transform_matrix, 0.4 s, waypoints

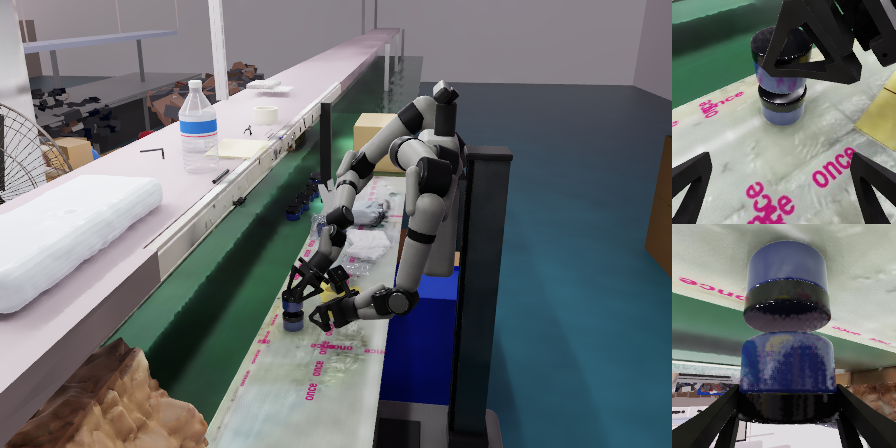R 367 302 99, 58 41 -71, -58 82 0, 57. L 272 374 93, 74 -52 -42, -57 -82 -1, 89. Camera 41 1729 834, 14 -93 -34, -99 -15 0
right matrix: -0.576 -0.579 0.578 0.367 -0.410 0.815 0.408 0.302 -0.707 -0.002 -0.707 0.099; gripper: 0.057
left matrix: 0.345 -0.572 0.744 0.272 -0.247 -0.820 -0.516 0.374 0.906 -0.006 -0.424 0.093; gripper: 0.089

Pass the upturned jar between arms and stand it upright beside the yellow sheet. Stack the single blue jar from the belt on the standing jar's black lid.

right matrix: -0.573 -0.578 0.581 0.366 -0.409 0.816 0.410 0.301 -0.711 -0.003 -0.703 0.084; gripper: 0.045
left matrix: 0.342 -0.572 0.746 0.271 -0.248 -0.820 -0.515 0.374 0.906 -0.008 -0.422 0.093; gripper: 0.090
